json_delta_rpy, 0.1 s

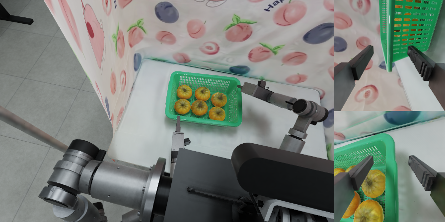R 541 -94 128, 61 37 -70, 9 -91 -40, 50. L 315 170 102, 97 16 -17, -17 -3 -99, 49. Camera -19 142 890, 43 10 -90, 23 -97 0

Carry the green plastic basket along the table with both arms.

{"right": {"position": {"x": -0.5, "y": 0.9, "z": -1.8}, "grip": 0.51}, "left": {"position": {"x": 1.5, "y": 0.0, "z": -0.7}, "grip": 0.50}}
